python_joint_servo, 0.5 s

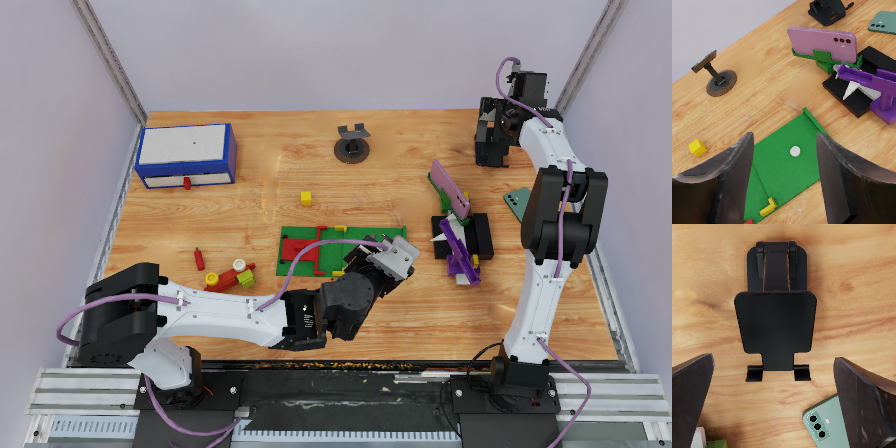R joints -6 125 105 -25 1 1, 564 -367 114, 69 -9 -71, -13 -99 0, 87. L joints -80 87 49 30 -50 13, 207 -71 229, 87 -49 -9, -49 -81 -32, 42. Camera -196 -4 958, 52 2 -85, 1 -100 -2
right.servo_j([-0.112, 2.176, 1.825, -0.441, 0.018, 0.019])
right.gripper.move(0.087)
left.servo_j([-1.394, 1.519, 0.861, 0.516, -0.877, 0.223])
left.gripper.move(0.042)

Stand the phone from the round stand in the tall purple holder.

right.servo_j([-0.116, 2.153, 1.805, -0.468, 0.012, 0.020])
right.gripper.move(0.088)
left.gripper.move(0.043)
